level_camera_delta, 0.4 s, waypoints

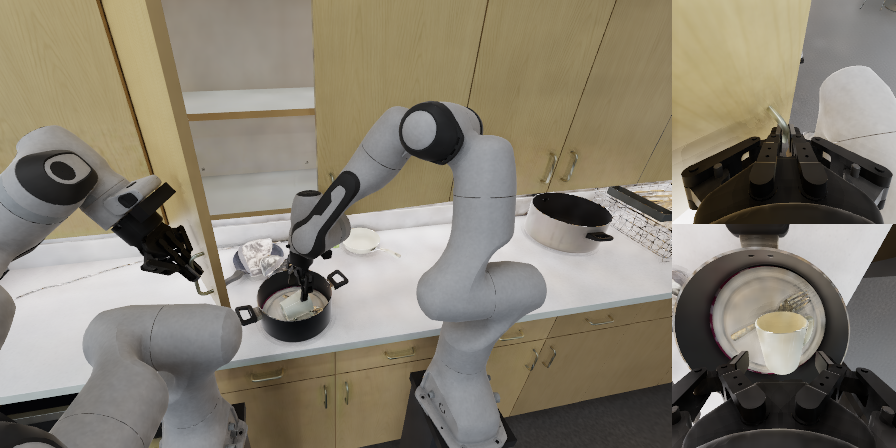R -121 757 810, -14 98 -12, 50 -4 -86, 85. L -286 443 530, 60 80 -6, -9 -1 -100, 8. Camera 889, 0 53 85, 100 0 0

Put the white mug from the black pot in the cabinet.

R490561492498501502501 L499498503502500499492
